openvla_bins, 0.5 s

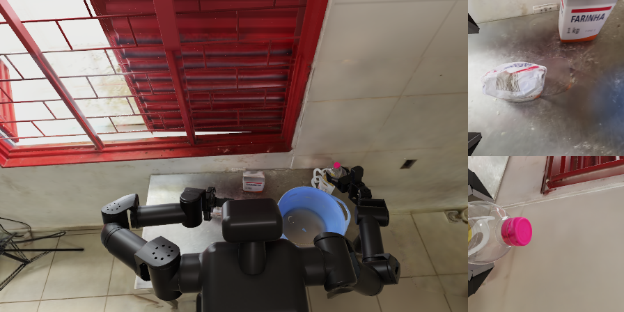R 487 75 1385, -36 -52 77, 92 -32 21, 69. L -102 227 1320, 15 26 95, -13 96 -24, 107. Camera 1392, -1 -56 -83

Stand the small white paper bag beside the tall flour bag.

136 139 110 127 128 129 254 138 138 177 128 133 136 255
